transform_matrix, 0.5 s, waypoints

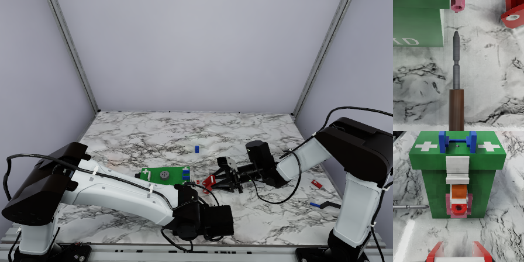R 231 -68 63, -6 94 -35, 100 6 0, 37. L 108 5 47, 51 -4 -86, 6 -99 8, 9. Camera -175 -1 643, 76 0 -65, 1 -100 1
right matrix: -0.018 0.998 -0.061 0.231 0.347 0.063 0.936 -0.068 0.938 -0.004 -0.347 0.063; gripper: 0.037
left matrix: 0.861 0.057 0.506 0.108 0.091 -0.995 -0.043 0.005 0.501 0.082 -0.862 0.047; gripper: 0.009

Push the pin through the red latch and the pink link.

right matrix: -0.022 0.998 -0.059 0.232 0.335 0.063 0.940 -0.056 0.942 0.001 -0.336 0.065; gripper: 0.000
left matrix: 0.861 0.057 0.506 0.108 0.091 -0.995 -0.043 0.004 0.501 0.083 -0.862 0.047; gripper: 0.000
